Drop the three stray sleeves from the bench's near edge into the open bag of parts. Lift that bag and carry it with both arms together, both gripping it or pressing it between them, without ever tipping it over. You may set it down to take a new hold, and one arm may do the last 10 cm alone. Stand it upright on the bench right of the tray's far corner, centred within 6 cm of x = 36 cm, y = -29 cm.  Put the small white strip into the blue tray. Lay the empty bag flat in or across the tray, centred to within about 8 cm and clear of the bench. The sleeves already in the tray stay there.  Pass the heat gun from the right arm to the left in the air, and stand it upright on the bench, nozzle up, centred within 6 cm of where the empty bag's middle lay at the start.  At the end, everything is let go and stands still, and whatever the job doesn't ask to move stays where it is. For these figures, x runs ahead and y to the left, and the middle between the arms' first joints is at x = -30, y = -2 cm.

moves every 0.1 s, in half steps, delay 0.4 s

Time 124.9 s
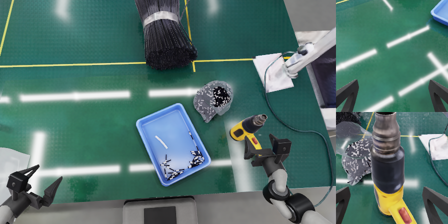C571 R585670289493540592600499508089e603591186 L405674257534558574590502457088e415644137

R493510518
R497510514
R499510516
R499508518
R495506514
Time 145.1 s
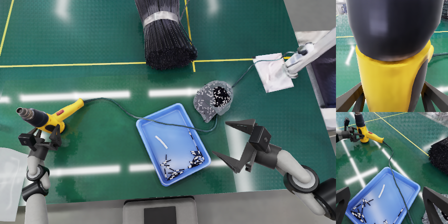C571 R537630277420541544548499588089e600569180 L384697306510515598599499490067e423643197

L504508496
L504508496
L502508496
L502508496
L500506496
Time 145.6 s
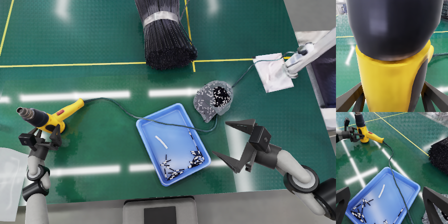C571 R537630277420541544548499588089e600569180 L384697306510516598600499490067e423643197

L500508496
L502506498
L500506498
L498504498
L500504498
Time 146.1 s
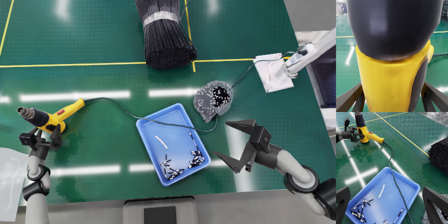C571 R537630277420541544548499588089e600569180 L384697306510516598599499490067e423643197

L502504498
hold
hold
hold
L500502498500500500524
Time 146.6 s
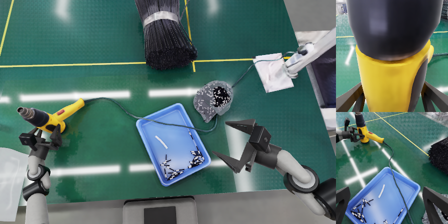C571 R537630277420541544548499588089e600569180 L384697306510515598599499490067e423643197

L500502500500500500524
L500502500500500500522
L500502498500500500505
hold
hold
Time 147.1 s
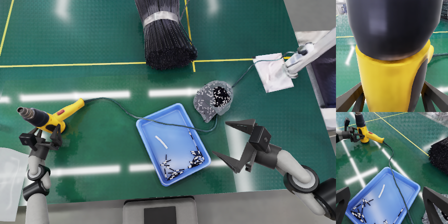C571 R537630277420541544548499588089e600569180 L384698305510516598600499490084e423643197

L498504498
L497500476
L494494454
L488502431
L482516421492498502500
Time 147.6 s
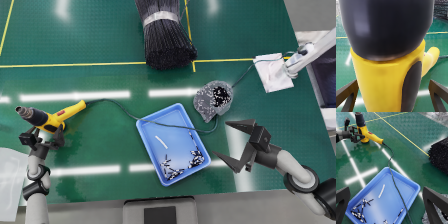C571 R537630277420541544548499588089e600569180 L384698306510516598600499490088e423644194

L490510427
L487498435
L481500435501492486460
L478510431504488470460
L480518427504486464460
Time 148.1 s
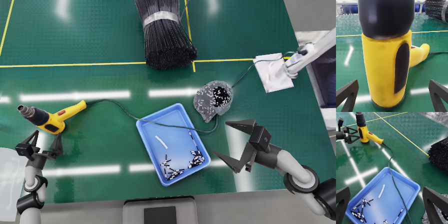C571 R537630277420541544548499588089e600569180 L385695293511515598599499489089e419650176

L482518429502486464481
L485512433504488464500
L485510433506488466500
L486512431504486464500
L486514431504486462500
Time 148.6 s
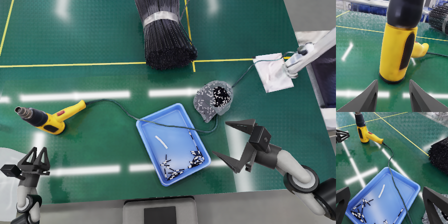C571 R537630277420541544548499588089e600569180 L379695278504510599597477498034e420653160

L483512433506488464500
L485510433506488464500
L485510433506486462500
L485510433506486462500e538510464
L485514433506488464500
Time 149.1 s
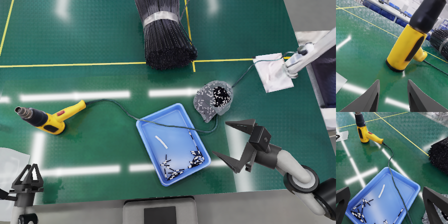C571 R537630277420541544548499588089e600569180 L374696262495504600586449507034e425655148

L485512433506486464500
L485512433506486464500
L483512433506486464500
L481516433504486462500
L483516433504486462500e539508490
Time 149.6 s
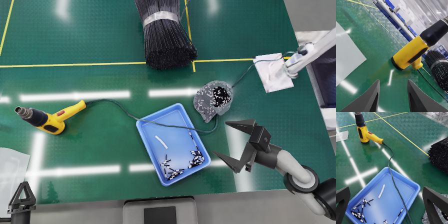C571 R537630277420541544548499588089e600569180 L369697246484502599564424512034e432657139

L483516435504486464500e540512496
L481518435506484464500
L483516437506486464500
L480516431506486464500
L481524433504486464500e524508509
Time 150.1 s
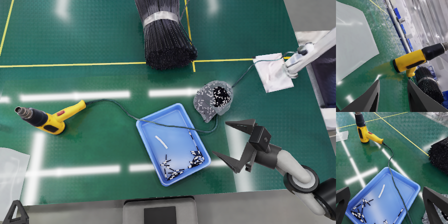C571 R537630277420541544548499588089e600569180 L364700230473504596536408513034e439657134

L487526441504488466500e523512519
L492518466505490476500
L495514488505496488500
L493518490502498494500
L495520488
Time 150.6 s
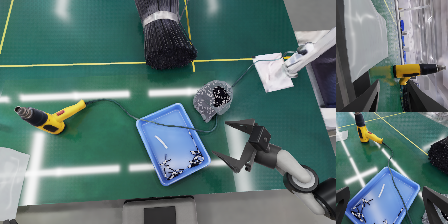C571 R537630277420541544548499588089e600569180 L359704213463509593505401512034e443658134

L498514494502500496500e499506520
L500512500e501508522
L496506500
L500510498500500498500
L502512496
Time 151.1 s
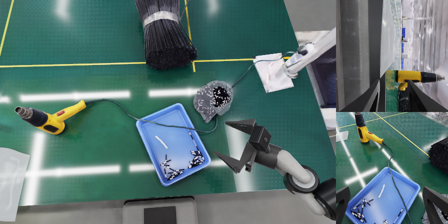C571 R537630277420541544548499588089e600569180 L358709208462511592497401511034e444659136

L500510498
L500510500500502498500
L502508504e497504516
L504500508e499504514
L498492508
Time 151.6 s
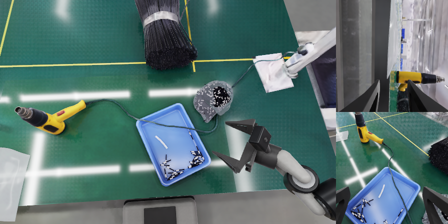C571 R537630277420541544548499588089e600569180 L357711206459510591496401509034e443660138

L502498504
hold
L493500520
L486502537
L481502551
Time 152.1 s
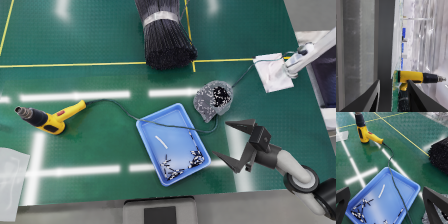C571 R537630277420541544548499588089e600569180 L357713207461511591496401510034e442660141

L479500555
L477500551500502500500
L479502549
L486502531500502502465
L493498514500502502465
L498502500498500502479
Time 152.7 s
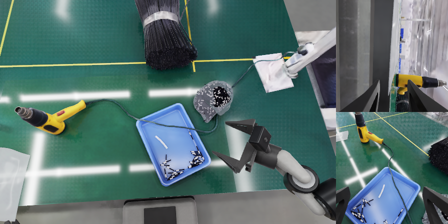C571 R537630277420541544548499588089e600569180 L354713216461509591495400508034e439660146

L500504498496500500495
hold
L500504498
L500506498
L510474499498510500497
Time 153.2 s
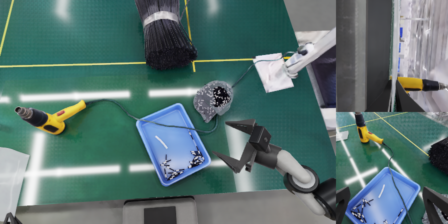C571 R537630277420541544548499588089e600569180 L352712221461508592495400507004e435660149

L520444499498520500497
L528426497500526500497
L524422497502524500497
L514450501502514500497
L502480500
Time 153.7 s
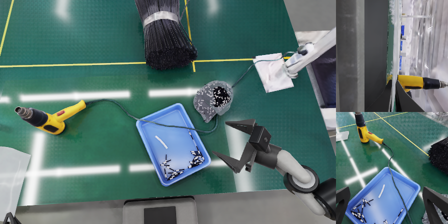C571 R537630277420541544548499588089e600569180 L355708221468511594496401510004e436660147

L502496500
L500496500
L500496500
L500494500
L502496500
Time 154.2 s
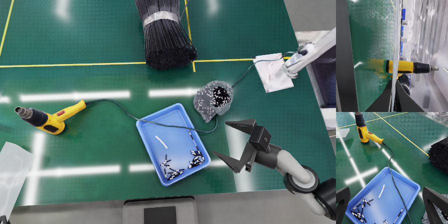C571 R537630277420541544548499588089e600569180 L357699221478511597497401510004e436659143

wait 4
L530494498500514500497
L560488495500528502497
L554490493500526502497
L558494495498526502497
L570494500496530502497e505496484
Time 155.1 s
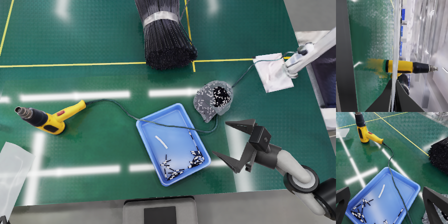C571 R537630277420541544548499588089e600569180 L359698221481510598497401510003e436658141

L560494501496526502497e506500492
L554492501498524502497
L564492503500528502497
L556498501498526502497
L558498507496526502497
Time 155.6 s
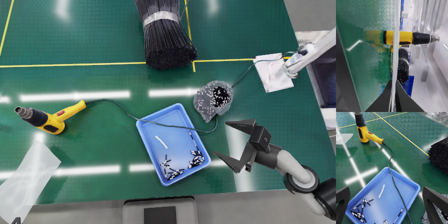C571 R537630277420541544548499588089e600569180 L375695220505511599500401511003e436656135

L566496511496530502497e492494494
L560498511498528502497
L557500513498526502497
L565498517498530504497
L559500517498528502497
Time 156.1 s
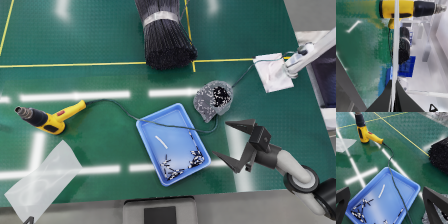C571 R537630277420541544548499588089e600569180 L390693221527511596503401510003e434655132

L553500519498526502497
L561502523498530502497
L555500523500528502497
L549496527500528504497
L558496533500530504497
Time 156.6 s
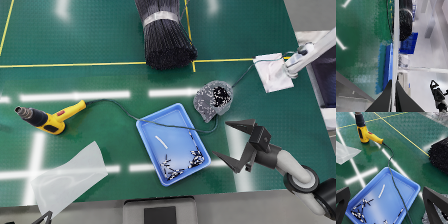C571 R537630277420541544548499588089e600569180 L404692225547512587506401510003e430653132

L554496531500528502497
L548494531500526504497
L554498533500530504497
L550496531500528502497e456482534
L547494530502528504497e452478538
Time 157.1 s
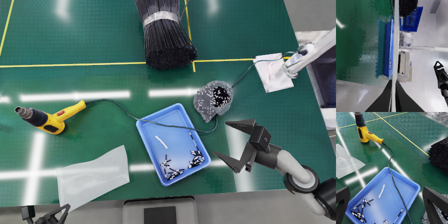C571 R537630277420541544548499588089e600569180 L420692230567512573507401510003e423651136

L552494533502530504497
L547494530502526502497
L540494534502514506497
L550498537502508506497
L566498537502508500497e503508528
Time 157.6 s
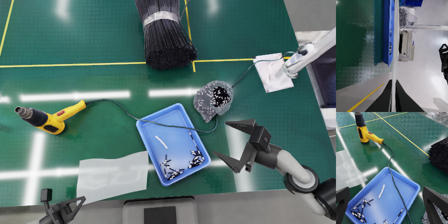C571 R537630277420541544548499588089e600569180 L434693236583513554509401509003e416648144

L568492540e505508524
L560494543
L560490545
L547490530
L543494530
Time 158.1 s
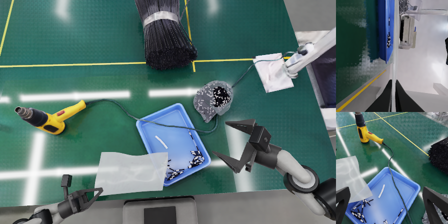C571 R537630277420541544548499588089e600569180 L448694242588515545512401509003e415650151

L550498539
L570494544
L544492532
L542496532
L552502539
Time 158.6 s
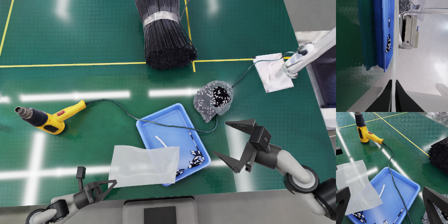C571 R537630277420541544548499588089e600569180 L463694251588516545513401509003e421654156

L568504542
L539506530
L536512532
L548522537
L566522539
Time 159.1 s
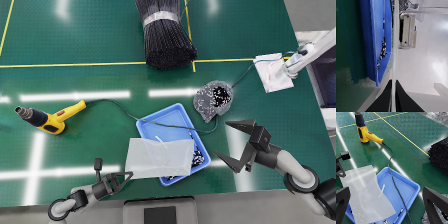C571 R537630277420541544548499588089e600569180 L475694257588514545511401508003e426657161

L539512530
L511512519
L497522512
L498518506500498504540
L500510504500500504540
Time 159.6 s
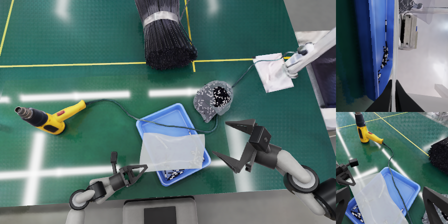C571 R537630277420541544548499588089e600569180 L487699263588514545511401508003e432660167

L500502506502500502537
L502500506502500502517
L500500506502500502505
L500500506
L500500504
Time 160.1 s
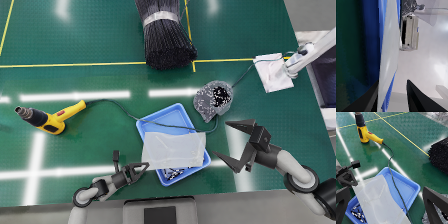C571 R537630277420541544548499588089e600569180 L486701263588514546512401508044e433660169

hold
L477492487
L449486473
L432486464
L450498469
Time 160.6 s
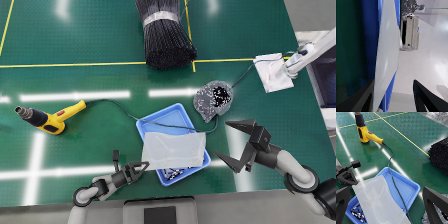C571 R537630277420541544548499588089e600569180 L486702264588515546513401508049e431659168

L462460468
L455418470
L463442480
L491488488
L505510486
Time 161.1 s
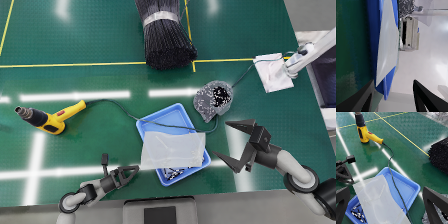C571 R537630277420541544548499588089e600569180 L476696259588514546512401507049e427658164

L503506490
L500504492
L500504492
L498504494
L498504496
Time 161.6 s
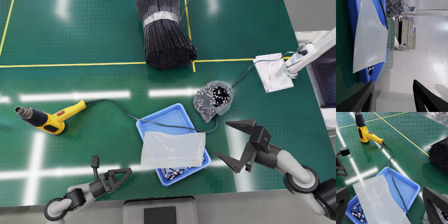C571 R537630277420541544548499588089e600569180 L471688258587513547512401506049e426657160

hold
hold
hold
hold
hold
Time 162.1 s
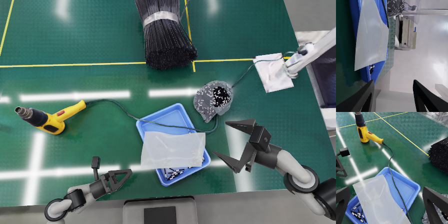C571 R537630277420541544548499588089e600569180 L471688257588514546512401507049e426657159

hold
hold
hold
hold
hold
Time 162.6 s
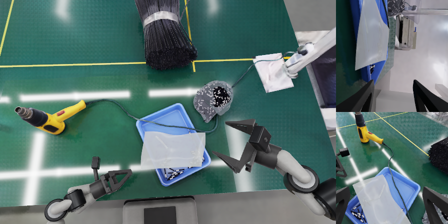C571 R537630277420541544548499588089e600569180 L471688257588514546512401507049e426657159

hold
hold
hold
hold
hold
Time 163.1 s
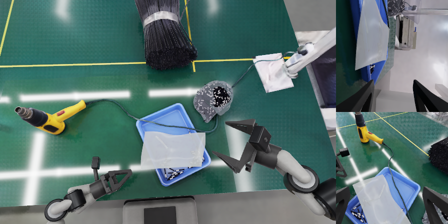C571 R537630277420541544548499588089e600569180 L471688257588514546512401507049e426657159

done
